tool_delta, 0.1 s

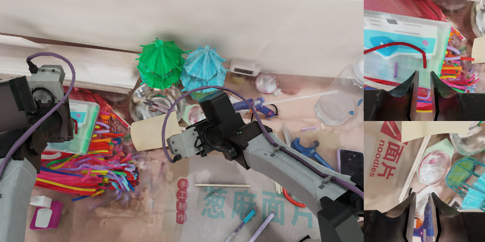R 76 734 308, -34 85 41, -34 -52 78, 23. L -270 626 271, 0 75 66, 100 1 -2, 17. Camera 798, 0 91 41, 100 0 0

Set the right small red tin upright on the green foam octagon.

R499503445500500501505 L500500500500500500501
